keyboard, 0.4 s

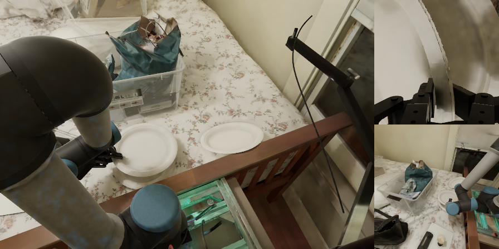R -264 792 433, 61 74 27, -68 67 -30, 9. Camera 881, 0 80 59, 100 0 0

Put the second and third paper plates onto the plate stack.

> d1 f1 x8
